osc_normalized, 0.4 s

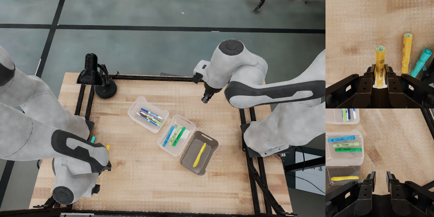R 119 -170 251, 0 0 -100, 85 -52 0, 21. L -132 300 66, 50 -10 -86, 14 99 -3, 16. Camera -305 37 1043, 42 -1 -91, 2 -100 2

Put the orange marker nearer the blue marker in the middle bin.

[0.000, 0.000, 0.000, 0.000, 0.000, 0.000, 0.50, 0.002, 0.006, -0.006, 0.002, 0.012, -0.001, 1.00]
